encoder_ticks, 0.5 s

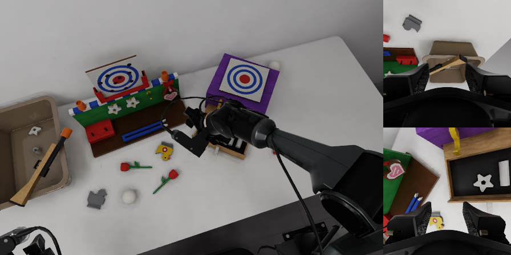R joints 26 107 -70 -1 35 -103, 386 -111 100, 34 15 -93, -71 -61 -36, 54. L joints 13 41 -30 -3 46 2, 199 331 209, 61 12 -79, -17 99 2, 55. Camera 130 -7 767, 37 -11 -92, -30 -96 0
2347,3262,1247,2038,2446,872,54,2199,2520,1704,2018,2572,2075,55

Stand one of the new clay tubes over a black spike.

2317,3212,1236,1966,2634,784,54,2199,2520,1704,2018,2572,2075,56
